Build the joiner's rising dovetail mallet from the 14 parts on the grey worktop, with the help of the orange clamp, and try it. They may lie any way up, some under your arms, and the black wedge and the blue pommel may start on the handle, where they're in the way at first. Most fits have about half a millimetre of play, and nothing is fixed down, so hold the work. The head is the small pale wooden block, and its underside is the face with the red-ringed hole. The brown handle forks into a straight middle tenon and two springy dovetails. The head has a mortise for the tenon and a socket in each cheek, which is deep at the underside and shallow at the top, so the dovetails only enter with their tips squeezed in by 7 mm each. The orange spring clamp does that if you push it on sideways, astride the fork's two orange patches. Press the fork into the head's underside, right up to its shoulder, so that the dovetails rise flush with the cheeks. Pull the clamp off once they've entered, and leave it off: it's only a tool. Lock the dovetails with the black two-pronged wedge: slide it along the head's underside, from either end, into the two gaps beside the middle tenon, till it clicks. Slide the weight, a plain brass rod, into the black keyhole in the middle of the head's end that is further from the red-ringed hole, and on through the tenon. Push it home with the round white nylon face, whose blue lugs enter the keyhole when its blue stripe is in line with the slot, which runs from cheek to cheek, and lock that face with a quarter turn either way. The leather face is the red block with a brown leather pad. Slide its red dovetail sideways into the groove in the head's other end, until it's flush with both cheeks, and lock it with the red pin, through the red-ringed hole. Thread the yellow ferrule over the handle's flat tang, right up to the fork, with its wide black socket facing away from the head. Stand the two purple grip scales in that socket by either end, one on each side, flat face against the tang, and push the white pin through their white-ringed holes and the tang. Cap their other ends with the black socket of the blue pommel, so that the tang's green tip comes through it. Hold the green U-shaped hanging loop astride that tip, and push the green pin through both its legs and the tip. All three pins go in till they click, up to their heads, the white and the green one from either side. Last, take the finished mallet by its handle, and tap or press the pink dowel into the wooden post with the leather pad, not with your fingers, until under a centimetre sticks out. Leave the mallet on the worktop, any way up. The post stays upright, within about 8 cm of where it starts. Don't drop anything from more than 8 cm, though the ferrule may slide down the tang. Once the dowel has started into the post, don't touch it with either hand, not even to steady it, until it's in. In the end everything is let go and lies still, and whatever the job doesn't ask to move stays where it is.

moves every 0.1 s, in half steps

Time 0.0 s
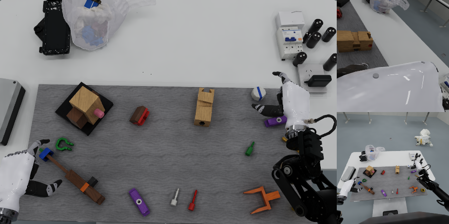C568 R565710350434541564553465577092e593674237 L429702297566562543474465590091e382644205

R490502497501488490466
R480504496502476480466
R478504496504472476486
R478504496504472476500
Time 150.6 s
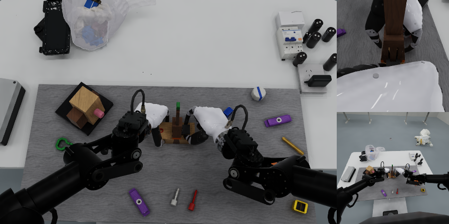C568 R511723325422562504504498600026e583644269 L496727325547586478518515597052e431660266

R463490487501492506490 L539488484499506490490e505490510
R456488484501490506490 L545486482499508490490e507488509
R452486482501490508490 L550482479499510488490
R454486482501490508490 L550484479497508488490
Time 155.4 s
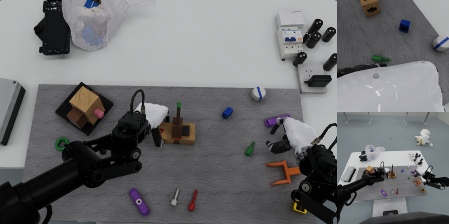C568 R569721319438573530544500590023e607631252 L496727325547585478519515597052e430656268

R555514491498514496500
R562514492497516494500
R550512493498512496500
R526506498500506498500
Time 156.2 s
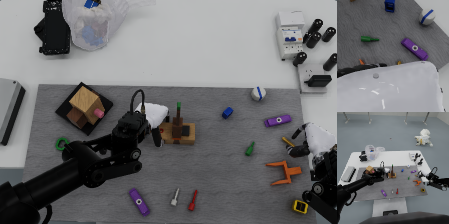C568 R584724317446576537556500583023e610631249 L496727325547585478519515597052e430656268

R518504496
R516504499498504498500
R516504499
R514504499500504498500
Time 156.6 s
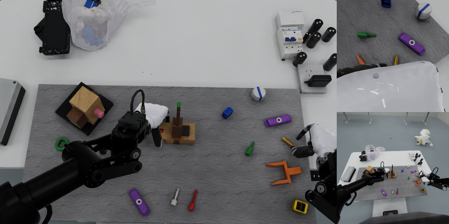C568 R587725317448577537558499582023e610631248 L496727325547585478519515597052e430656268

R512504497
R506504497
hold
hold
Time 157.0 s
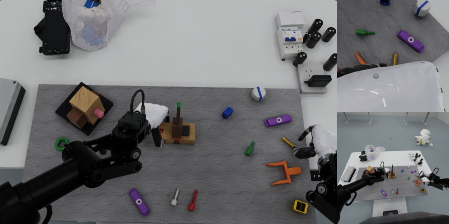C568 R588726316448577538558499581023e610632248 L496727325547585478519515597052e430656268

hold
R500516502
R500530502
R496532498
R496526498
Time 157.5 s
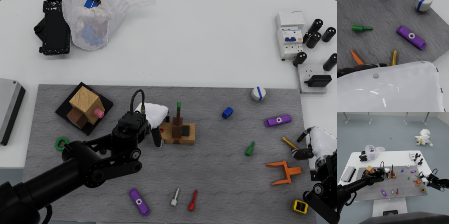C568 R589730317449577538559499581023e609635249 L496727325547585478519515597052e430656268

R496520500
R496518500
R496514500
R496512500
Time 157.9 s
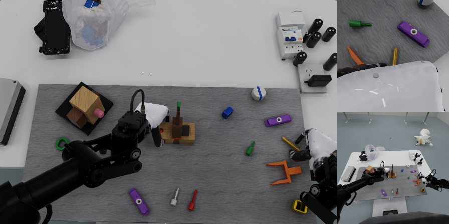C568 R589734316449577538558499581023e608637250 L496727325547585478519515597052e430656268

R496510502
R496506502500500502492
R496502502500500502492
hold
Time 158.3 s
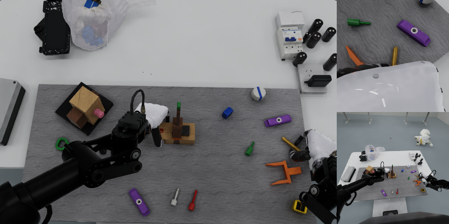C568 R589735316449577538559499581015e608638250 L496727325547585478519515597052e430656268

R496500500
R496500500
R496500500
R496504500
R496508500
R500506500500500500487
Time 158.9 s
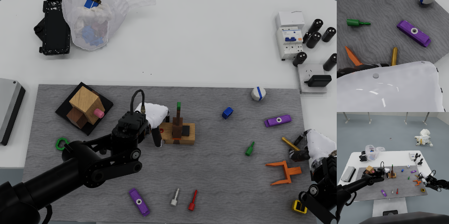C568 R588735317448577538559499581012e607639250 L496727325547585478519515597052e430656268

R498504498500500500488
R498502498498500500494
R500502498498500500494
R500502498498500500494e503506494
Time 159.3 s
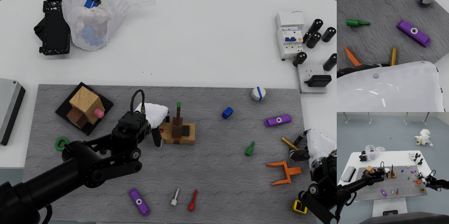C568 R588735317448577538559499581010e607639250 L496727325547585478519515597052e430656268

hold
R502502496
R502502498
hold
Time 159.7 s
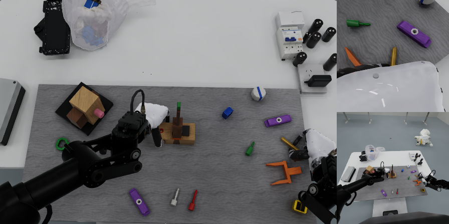C568 R588735317448577538559500581010e608639249 L496727325547585478519515597052e430656268

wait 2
R502472498
R502444498
R476438502504484500494
R451452494504468500494
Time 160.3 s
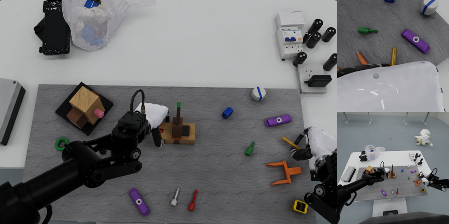C568 R585727315446577533552500585010e610633248 L496727325547585478519515597052e430656268

R439472488502462502494
R437482490502462502494
R435490488502462502494
R435492488502462502494
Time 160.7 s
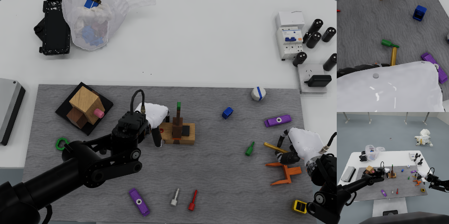C568 R572725312438577517527500596010e610631247 L496727325547585478519515597052e430656268

R434494486500462500494
R430494486502462500494
R428494487502462502494
R430496486500460502494
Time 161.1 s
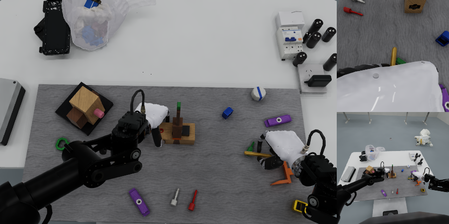C568 R560725308436577502503501600010e609631249 L496727325547585478519515597052e430656268

R431494488502460502494
R433494488502462502494e489510513
R432498486502462500494e487512515
R431498488502462502494
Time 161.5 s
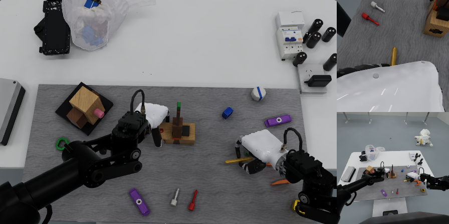C568 R545725304438576481472501596010e606632253 L496727325547585478519515597052e430656268

R428498487502460502494
R435498490504464502494
R457500494502478500494
R467506495502482500494
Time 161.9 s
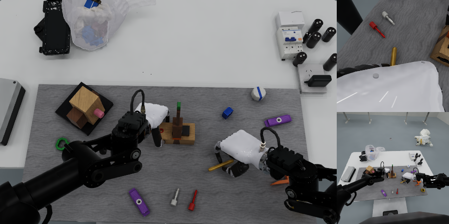C568 R534726301443576469452500588010e602634258 L496727325547585478519515597052e430656268

R465510495502480500494
R465510495500482500494
R474508496502486500494
R484510501502492502494
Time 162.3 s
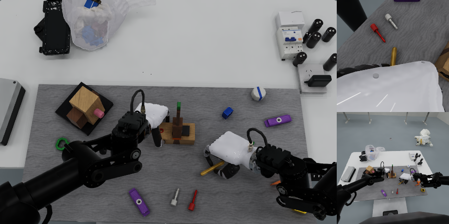C568 R530728300447577463443501582010e598636261 L496727325547585478519515597052e430656268

R492512503
R496512502
R496512500
R496512502
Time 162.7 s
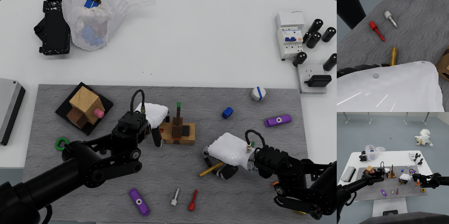C568 R529731300447576463443500582010e597638261 L496727325547585478519515597052e430656268

R496512502
R496506502
R496502502
R496498504
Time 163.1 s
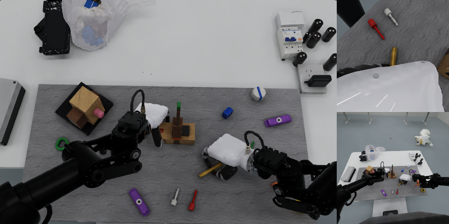C568 R529733300447576463443500582010e596639262 L496727325547585478519515597052e430656268

R496496502
R496496502
R496496502
R496498502
R498498502
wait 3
R498502502505500489494
R498506502508500481494
R495508494508498479494
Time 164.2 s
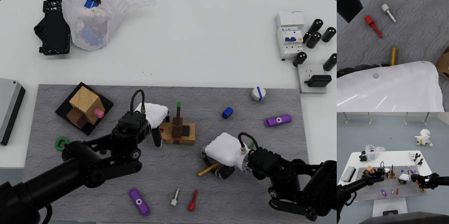C568 R529733301454582467443501582010e595638263 L496727325547585478519515597052e430656268

R499508494508500479494
R497508494508500479494
R497508494508500479494
R497506494505500487515
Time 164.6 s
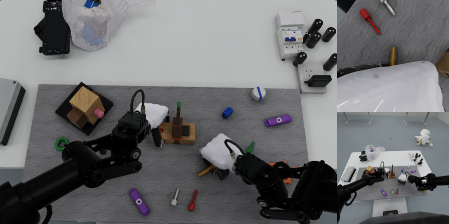C568 R528734301465590473444503583010e591637265 L496727325547585478519515597052e430656268

R499504492500498496515
R501504494498498498511
R502502498
R502502498
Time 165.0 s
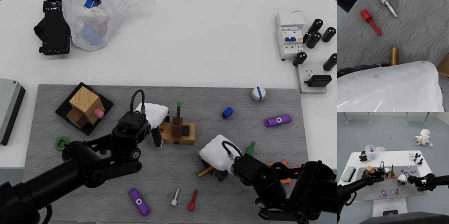C568 R528735300467590472443504582016e591637266 L496727325547585478519515597052e430656268

R504502498
R502502498
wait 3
R504478504
R509454507
R515440515500504504500
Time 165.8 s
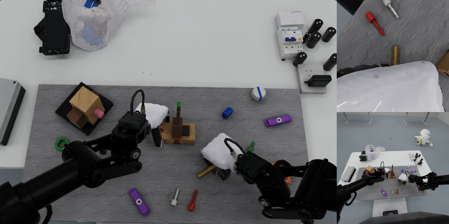C568 R530729301467590471443505582016e593634265 L496727325547585478519515597052e430656268

R518440516499504510500
R522468518496508516500
R522492516496510518500
R521504512496510516500
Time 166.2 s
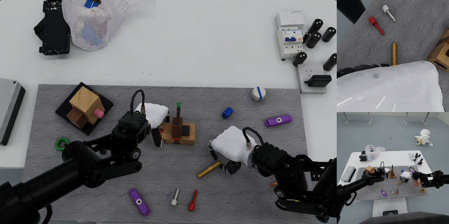C568 R533724303456585470447502585016e598631261 L496727325547585478519515597052e430656268

R517506508495508514500
R515506509495508513500
R513508509497508512500
R513506509497508512500
